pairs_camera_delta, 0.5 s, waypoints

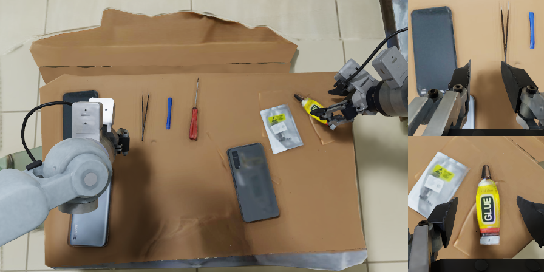R 244 -69 1248, -49 1 87, 65 -66 37, 62. L -175 -9 1169, 3 -19 98, 100 5 -2, 31. Camera 1211, 0 -32 -95

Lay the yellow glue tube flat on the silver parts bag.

R: position x=-6 y=+4 z=+10 rotation rx=+2.9 ry=+4.2 rz=-4.0 grip=-1 | L: position x=-13 y=+4 z=-6 rotation rx=+0.0 ry=-0.2 rz=+0.2 grip=-1
